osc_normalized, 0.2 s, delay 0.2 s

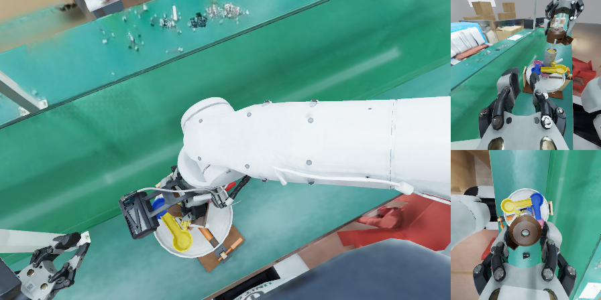R 327 54 355, -3 41 -91, 100 4 -1, 65. L 346 271 331, 43 -90 -8, -90 -43 0, 19. Camera 216 4 910, 29 -14 -95, -44 -90 0

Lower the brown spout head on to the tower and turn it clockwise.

[-0.007, 0.004, -0.011, 0.013, -0.015, -0.014, 0.60, 0.000, 0.000, 0.000, 0.000, 0.000, 0.000, 0.67]
